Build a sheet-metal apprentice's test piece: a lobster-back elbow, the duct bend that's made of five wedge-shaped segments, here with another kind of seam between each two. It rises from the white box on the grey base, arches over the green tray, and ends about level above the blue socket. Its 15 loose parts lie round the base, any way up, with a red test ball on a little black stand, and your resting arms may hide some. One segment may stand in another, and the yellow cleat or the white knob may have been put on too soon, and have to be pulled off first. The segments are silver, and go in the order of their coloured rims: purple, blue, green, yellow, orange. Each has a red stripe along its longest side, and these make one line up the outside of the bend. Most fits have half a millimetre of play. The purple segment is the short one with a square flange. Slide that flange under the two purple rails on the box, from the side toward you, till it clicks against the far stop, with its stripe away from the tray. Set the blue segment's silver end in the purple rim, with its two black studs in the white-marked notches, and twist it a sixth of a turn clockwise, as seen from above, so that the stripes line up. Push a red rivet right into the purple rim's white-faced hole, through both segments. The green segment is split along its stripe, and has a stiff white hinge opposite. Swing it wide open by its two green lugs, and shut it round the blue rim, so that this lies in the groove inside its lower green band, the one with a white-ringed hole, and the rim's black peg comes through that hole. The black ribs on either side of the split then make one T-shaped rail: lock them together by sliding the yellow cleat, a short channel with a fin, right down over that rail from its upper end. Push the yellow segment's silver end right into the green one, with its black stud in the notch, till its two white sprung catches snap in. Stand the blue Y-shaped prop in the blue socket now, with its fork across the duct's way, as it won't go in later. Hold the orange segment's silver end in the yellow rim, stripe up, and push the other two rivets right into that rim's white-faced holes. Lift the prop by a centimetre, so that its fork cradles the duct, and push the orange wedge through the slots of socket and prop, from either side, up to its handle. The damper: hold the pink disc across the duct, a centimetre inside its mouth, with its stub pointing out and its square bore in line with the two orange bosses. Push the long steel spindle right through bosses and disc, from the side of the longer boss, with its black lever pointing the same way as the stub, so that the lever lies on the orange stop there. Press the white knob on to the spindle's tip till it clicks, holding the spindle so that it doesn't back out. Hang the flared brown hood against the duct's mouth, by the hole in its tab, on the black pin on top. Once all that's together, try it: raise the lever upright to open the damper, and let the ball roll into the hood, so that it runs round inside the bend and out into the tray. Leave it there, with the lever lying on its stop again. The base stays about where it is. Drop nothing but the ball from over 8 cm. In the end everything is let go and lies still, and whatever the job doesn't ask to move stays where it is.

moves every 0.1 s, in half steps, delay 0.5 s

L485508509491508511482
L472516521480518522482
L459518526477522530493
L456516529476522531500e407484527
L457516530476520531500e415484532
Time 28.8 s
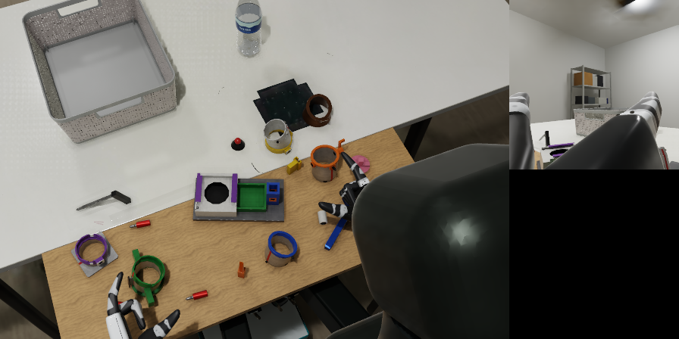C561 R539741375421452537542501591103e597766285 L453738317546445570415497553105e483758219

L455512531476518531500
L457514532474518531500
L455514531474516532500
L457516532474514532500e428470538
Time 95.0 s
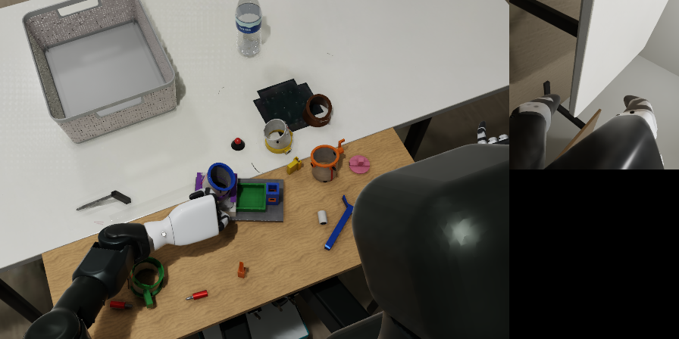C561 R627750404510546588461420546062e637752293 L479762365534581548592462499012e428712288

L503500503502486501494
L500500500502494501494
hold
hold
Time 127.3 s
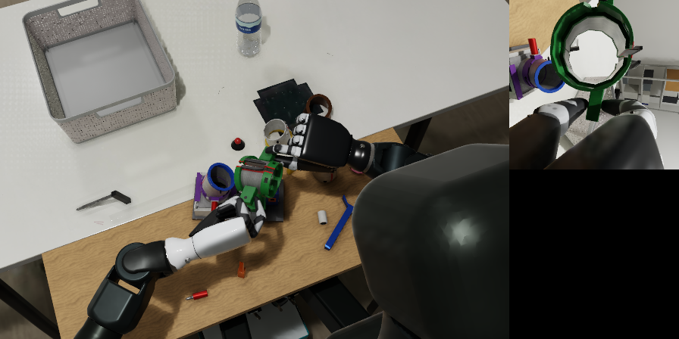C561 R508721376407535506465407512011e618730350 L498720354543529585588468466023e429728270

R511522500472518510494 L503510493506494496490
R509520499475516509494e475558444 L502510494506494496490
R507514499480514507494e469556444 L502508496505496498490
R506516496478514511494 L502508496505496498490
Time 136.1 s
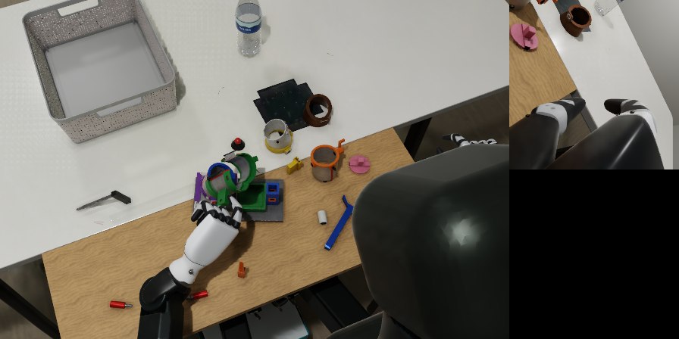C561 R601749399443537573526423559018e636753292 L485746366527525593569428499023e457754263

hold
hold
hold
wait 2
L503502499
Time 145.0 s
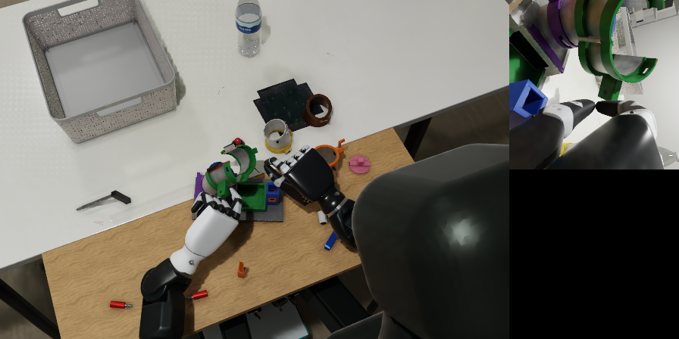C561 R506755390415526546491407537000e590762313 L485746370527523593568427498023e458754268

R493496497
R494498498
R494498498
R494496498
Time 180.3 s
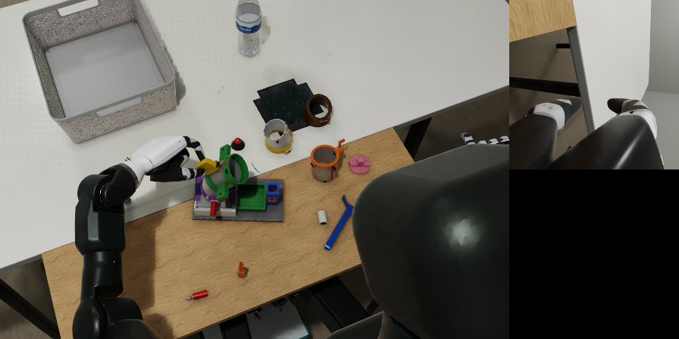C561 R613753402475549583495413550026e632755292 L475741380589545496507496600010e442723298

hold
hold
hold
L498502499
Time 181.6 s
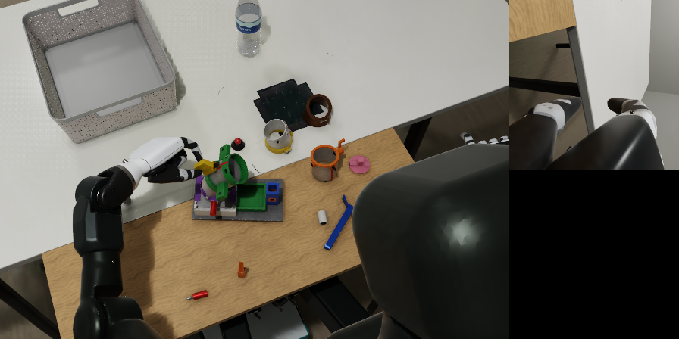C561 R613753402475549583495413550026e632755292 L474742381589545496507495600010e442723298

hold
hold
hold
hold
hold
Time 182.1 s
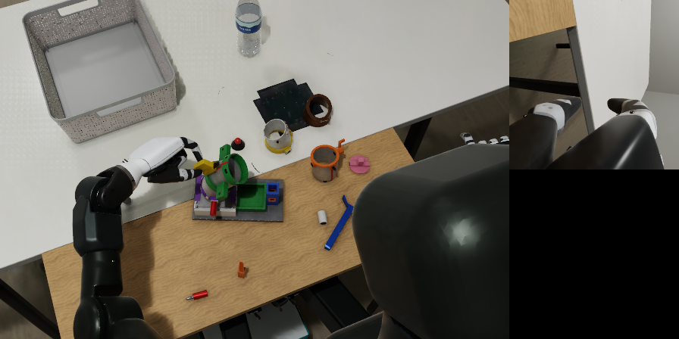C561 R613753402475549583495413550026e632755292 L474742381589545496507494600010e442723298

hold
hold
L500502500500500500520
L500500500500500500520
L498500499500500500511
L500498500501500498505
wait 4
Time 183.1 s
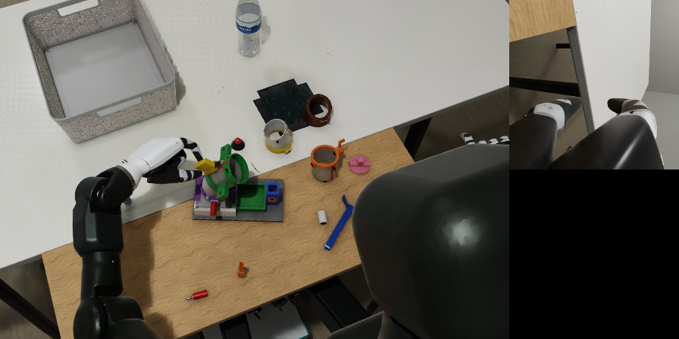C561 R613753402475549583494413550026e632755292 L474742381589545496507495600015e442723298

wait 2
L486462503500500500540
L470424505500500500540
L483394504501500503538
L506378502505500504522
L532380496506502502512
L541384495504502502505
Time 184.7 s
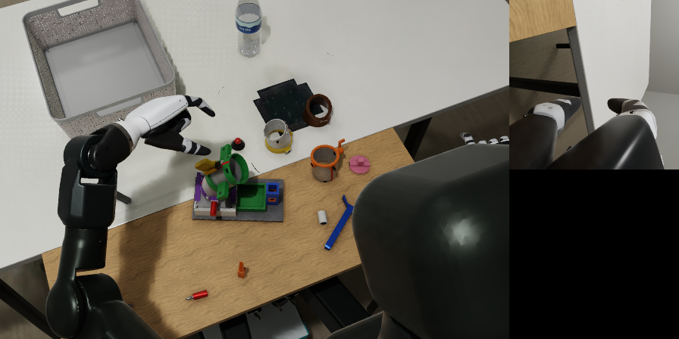C561 R613753402475549583494413550026e632755292 L481705381589545496506497600069e437705303

L557458551500502543500
L559472552502504542500
L557488550505506541500
L554498548505508541500e604432530
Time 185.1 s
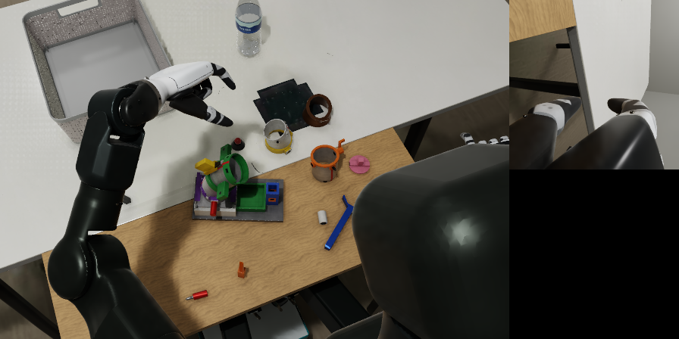C561 R613753402475549583494413550026e632755292 L491692387581559494504504600069e443688313

L549508548507508540500e604446525
L542512550511508541500
L542524545512510539500
L542534541513510538500
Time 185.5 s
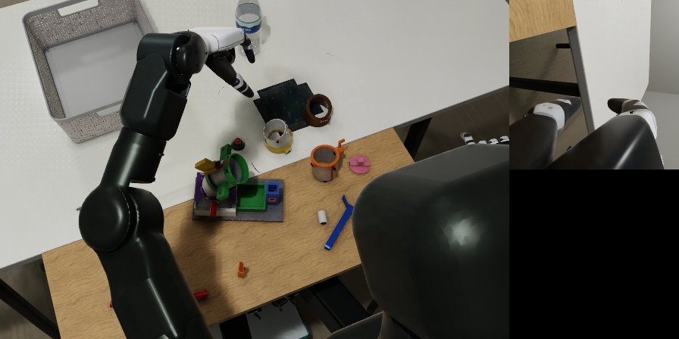C561 R613753402475549583494413550026e632755292 L501687398559581493503506600069e460669323

L539542536513512536500
L536550532515514537500
L532556526516514535500
L531564524516516535500
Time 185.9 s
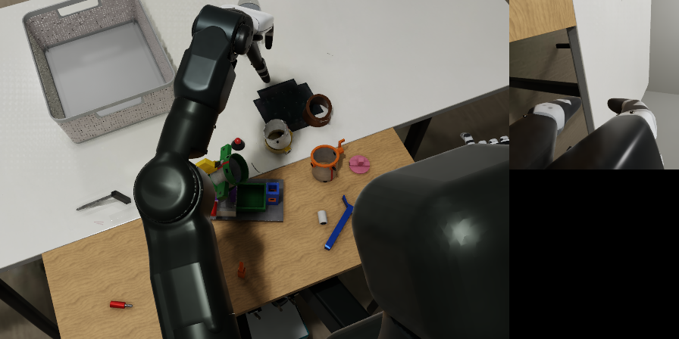C561 R613753402475549583494413550026e632755292 L506690407538592495506503600069e476662328

L527574518517516533500
L525580512516516530500
L522584505516518528500
L518588503516518528500
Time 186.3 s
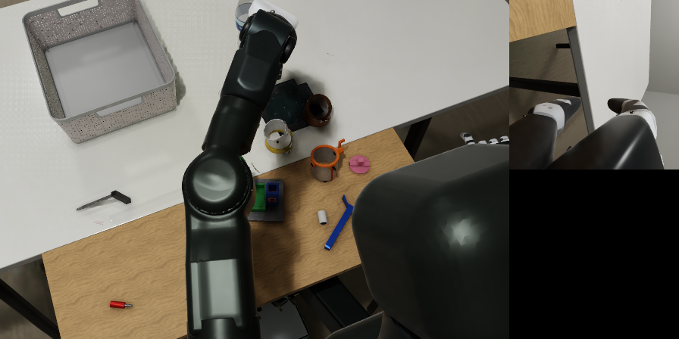C561 R613753402475549583494413550026e632755292 L513698415510599506515493599069e489665330

L514566497508514516500
L509566495507512514500
L509570495514514519500
L509568493512512518500
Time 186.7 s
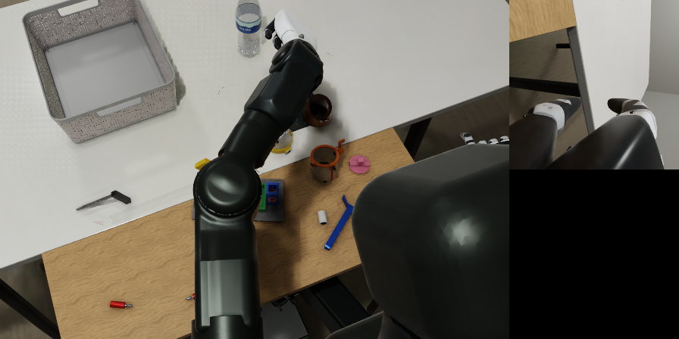C561 R613753402475549583494413550026e632755292 L516709418492598517526485595069e491671331

L507578488509512515500
L505580487511514515500
L507586483509514515500
L501590481509512515500
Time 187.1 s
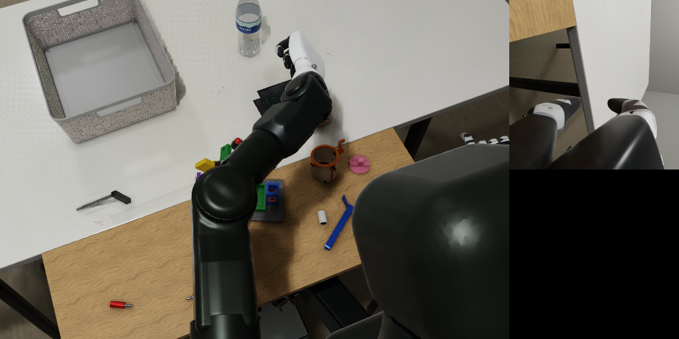C561 R613753402475549583494413550026e632755292 L519722419479593530539480590069e489680332

L501588483509514515500e489584485
L503584482508514512500e489588480
L501570481501506503500
L499556487
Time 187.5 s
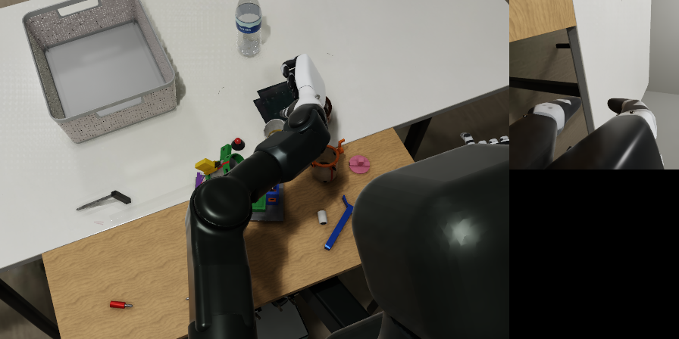C561 R613753402475549583494413550026e632755292 L519736418471587540548477585069e487690331

L497540497502502501500
L496536498e503544486
L495536496e504544484
L499536493496500498500
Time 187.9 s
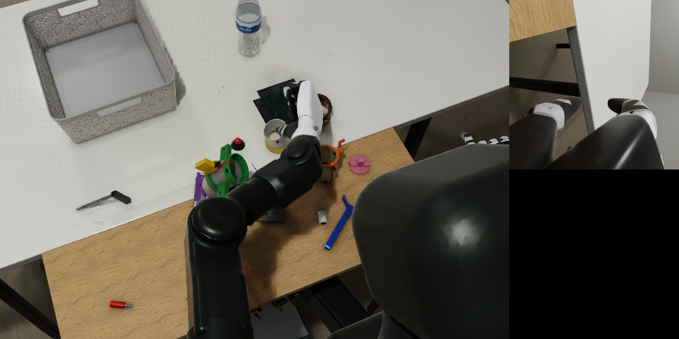C561 R613753402475549583494413550026e632755292 L518748416467581548556476579069e485701329

L500528496
L502520496
L501518498e505526489
L501516498e505530489
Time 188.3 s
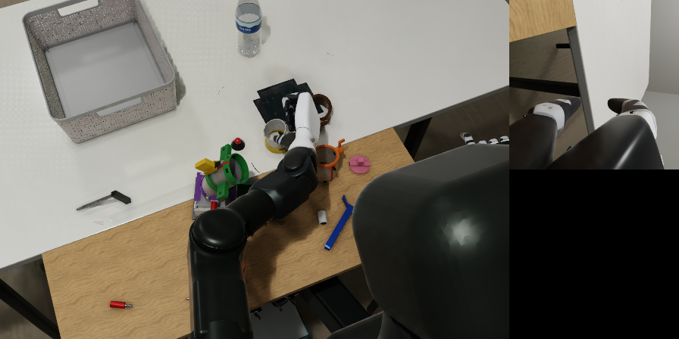C561 R613753402475549583494413550026e632755292 L517754416466579551558475578069e485708327

L500522496
L502516496
L503506499
L504500500
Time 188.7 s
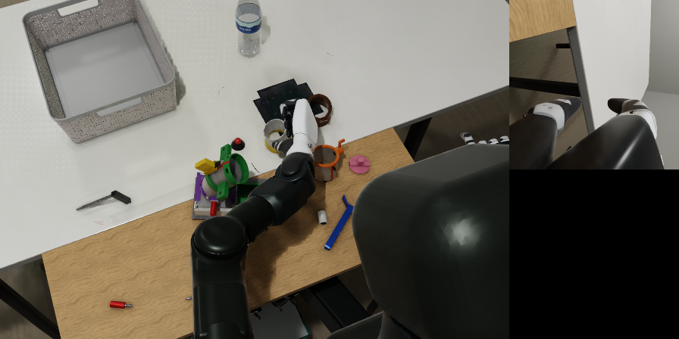C561 R613753402475549583494413550026e632755292 L517758415466580550558476578069e486712325

L504500500
hold
hold
hold
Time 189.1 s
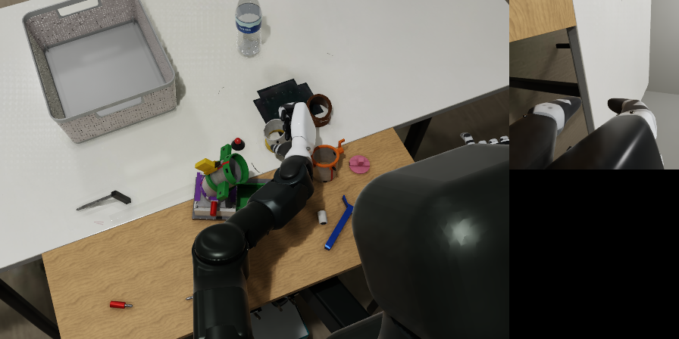C561 R613753402475549583494413550026e632755292 L516761415466580549558476578069e487716324

hold
hold
L495508507502500501500
L489514511
L487516510
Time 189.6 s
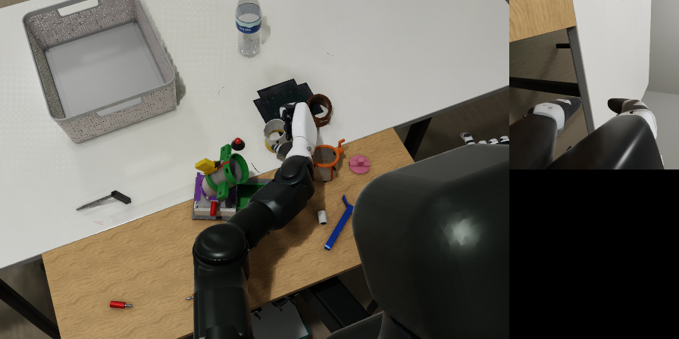C561 R613753402475549583494413550026e632755292 L517761415467580550558476578069e487716324

L493510506
L495508507
L495510507
L493510508e513512495
L493512508
L493514506
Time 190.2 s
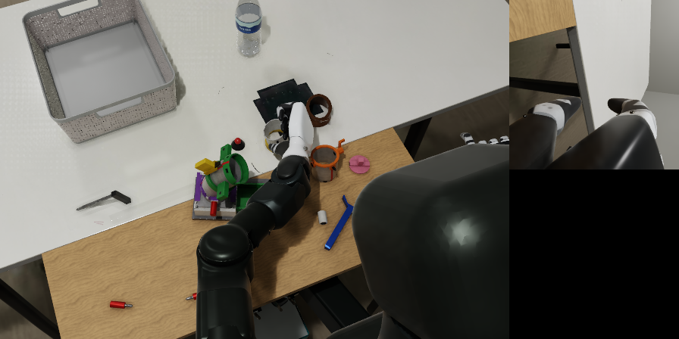C561 R613753402475549583494413550026e632755292 L515763417466579551558476577069e489717324

L495508502
hold
hold
hold
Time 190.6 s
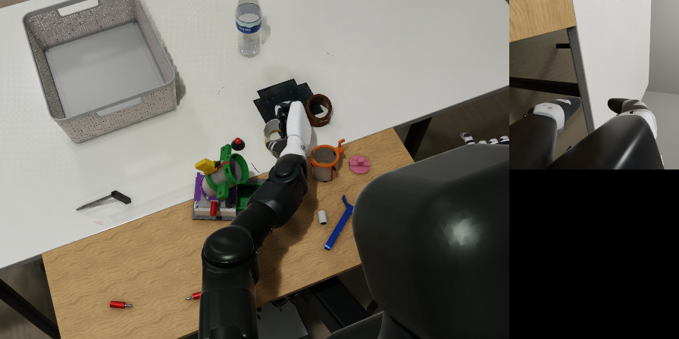C561 R613753402475549583494413550027e632755292 L514764419466579551559476577069e491718323

L500500500500500500460
L500500500500500500460
L500500500500500500460
L500500500500500500460
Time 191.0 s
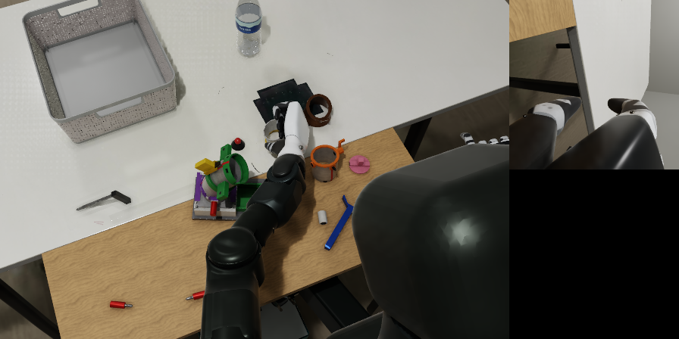C561 R613753402475549583494413550027e632755292 L513766419466579550558476578069e492718323

L500500500500500500460
L500500500500500500460
hold
hold
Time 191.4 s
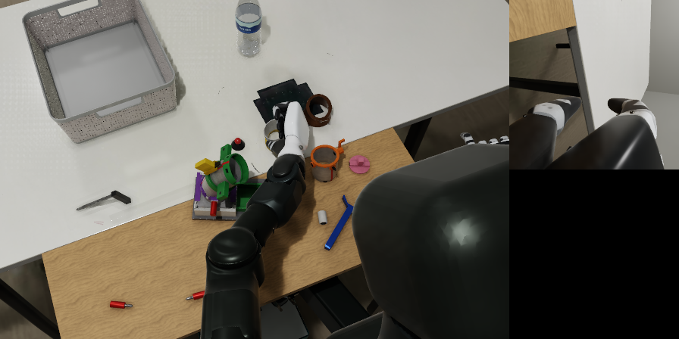C561 R613753402475549583494413550027e632755292 L513766419466579550558476578057e492718323

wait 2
R500500500501500498540 L498470499
R500500500501500498540 L497440497
R500500500500500500531 L498422499
R500500500500500500515 L484422498497500486490
R498500499500500500509 L481430488492500473490
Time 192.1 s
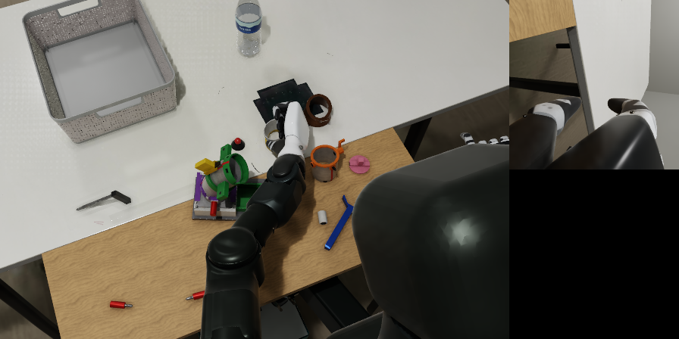C561 R613753402475549583494413550027e632755292 L513766419466579550558476578057e491718323

L473434482490500468490
L467436480488498465490
L469442476491498464490
L469444474493498465490e437502479
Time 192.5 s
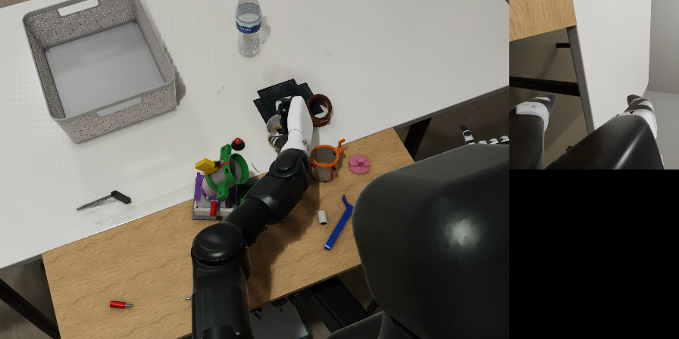C561 R614753402475549584494413549072e632755292 L515756417470582548558476578057e483714324

L468452472491498464490
L469460470490498461490
L467462469494496461490
L467462469496496462490
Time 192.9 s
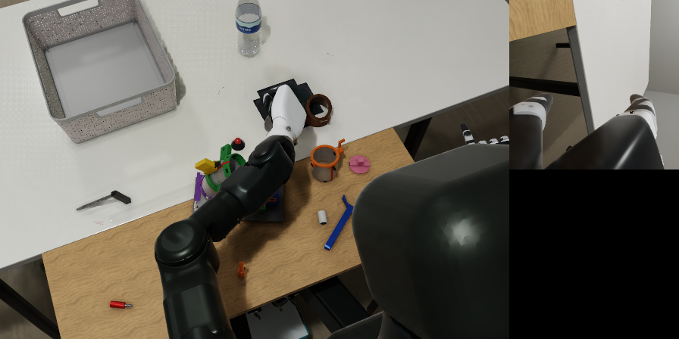C561 R614753402475549584494413549073e632755292 L511745412491591541551469580057e470711323

L466466467496496462490
L466466467498496462490
L467468465501496461490
L467468465503494460490
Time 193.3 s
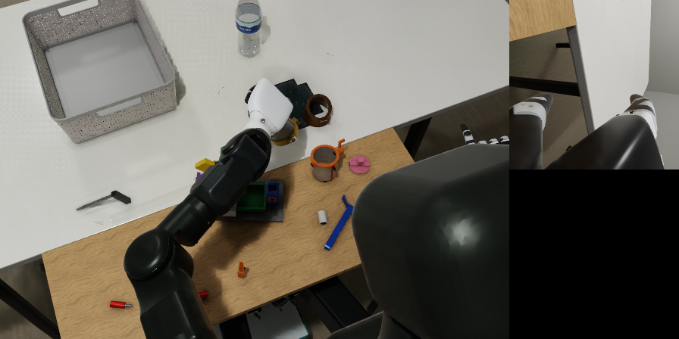C561 R614753402475549584494413549073e632755292 L508736407516592535542461582057e460712318

L466472462505492461490
L467474460507494462490
L467478458509494463490
L465480460509492463490
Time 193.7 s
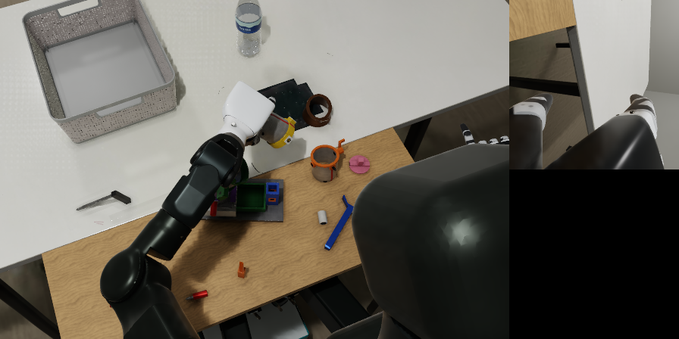C561 R614753402476549584494413549073e632755292 L503729400539586533530454583057e451716311

L464482455513490464490
L465484453515490463490
L466490451519492465490
L464494451520490467490
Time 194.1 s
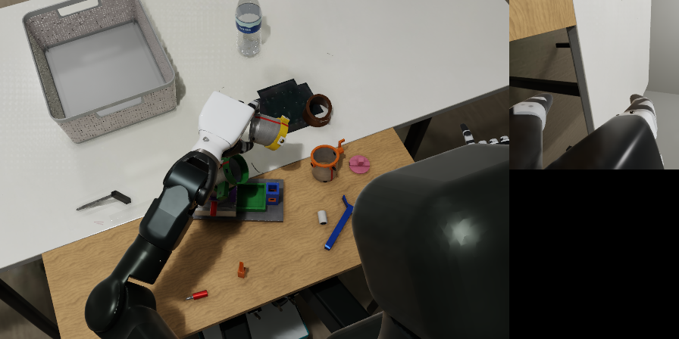C561 R614753402476549584494413549073e632755292 L498723393559571539514444581057e446723301

L463498448523490470490
L464502444524490473490
L463518444526490478490
L462530441529490482490
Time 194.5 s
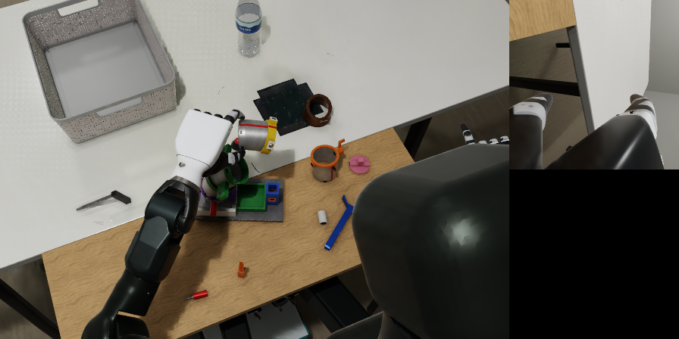C561 R614753402476549584494413549073e632755292 L493718386570553548497435576057e444732291

R473490493496496509500 L477530462516494487490
R446482484493494521500 L486526486500496494490
R432474481494492526500 L498506499
R428474481494490526500 L500494500
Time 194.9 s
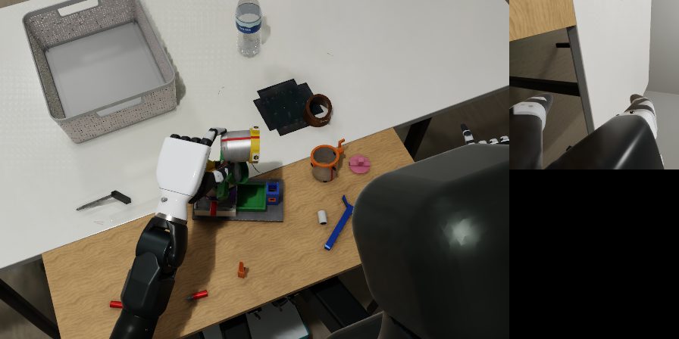C561 R614753402476549584494413549073e632756292 L486716375575525561478423560057e446743276

R425472482495490528500 L500494500
R429472484496490526500 L500494500
R427472483494488526500 L500494500
R425470482493488527500
